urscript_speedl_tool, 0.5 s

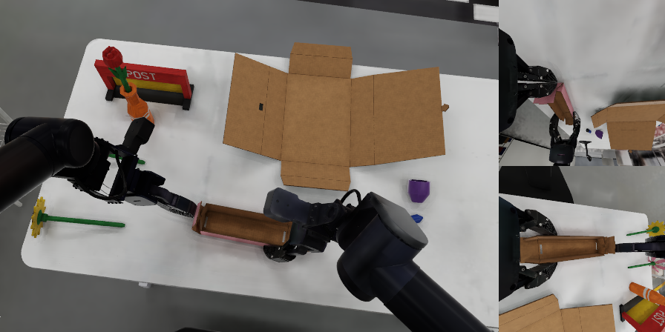R 52 907 207, -48 87 13, 25 0 97, 62. L -128 894 253, 64 75 -16, 73 -66 -18, 0. Camera 926, 0 93 37, 100 0 0

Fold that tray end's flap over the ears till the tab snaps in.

speedl(in_tool([0.000, 0.001, 0.000, 0.00, 0.00, 0.00]), a=5) # right
rq_move(101) # right
speedl(in_tool([0.001, 0.038, -0.028, 0.19, 0.01, -0.01]), a=5) # left
rq_move(192) # left
